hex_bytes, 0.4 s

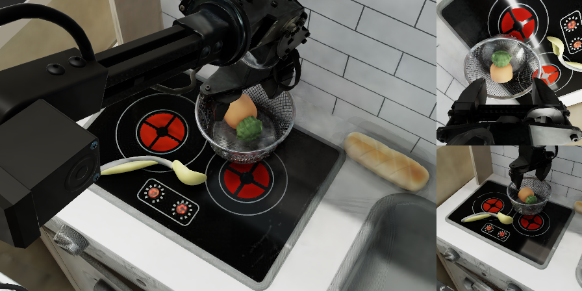R 25 508 355, -11 98 19, -89 -1 -45, 55. Camera 606, 0 86 50, 100 0 0

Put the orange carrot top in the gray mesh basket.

7F17E67F27F4806800015
